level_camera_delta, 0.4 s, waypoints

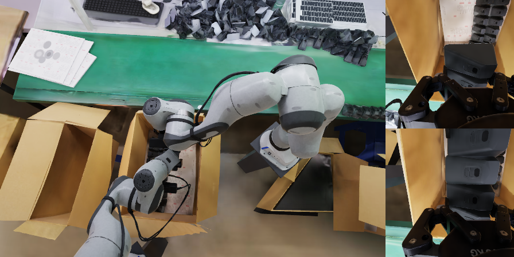R -91 1058 247, 14 99 -8, -99 15 8, 69. L -104 1046 135, 14 94 32, -99 12 9, 69. Camera 1198, 0 97 26, 100 0 0

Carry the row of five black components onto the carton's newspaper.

R506660482499498499460 L507660499502499499460
